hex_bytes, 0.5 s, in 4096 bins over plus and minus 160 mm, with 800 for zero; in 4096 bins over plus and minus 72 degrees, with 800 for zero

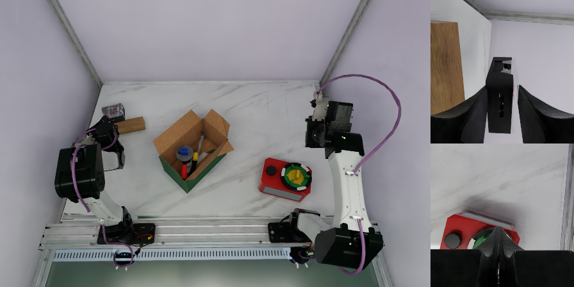R 324 727 458, -1 72 69, 100 0 2, 0. L -445 830 601, -62 24 74, -13 -97 21, 37. Camera 960, 0 86 51, 100 0 0

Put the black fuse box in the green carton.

800800800800800800FFF7FB8038037FA800800FFF
